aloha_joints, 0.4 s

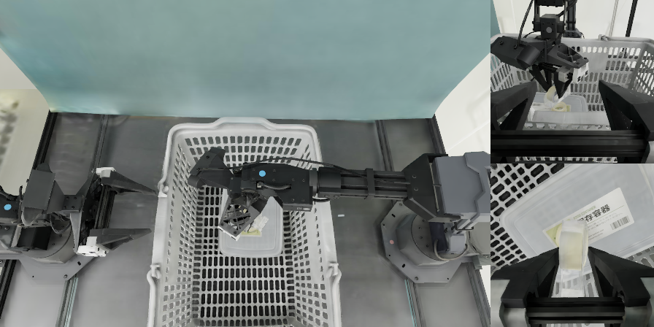R joints -5 21 -14 0 83 28, 35 -8 162, 0 1 -100, 85 -53 -1, 24. L joints 0 -54 68 -2 -14 0, 0 180 296, 1 -100 -1, -100 -1 3, 64. Camera -142 8 840, 40 -2 -92, 0 -100 2
[0.005, -0.950, 1.191, -0.042, -0.236, 0.006, 1.00, -0.088, 0.358, -0.248, 0.001, 1.441, 0.481, 0.37]

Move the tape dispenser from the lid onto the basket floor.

[0.005, -0.950, 1.191, -0.042, -0.236, 0.006, 1.00, 0.024, 0.307, -0.186, -0.007, 1.413, 0.907, 0.26]
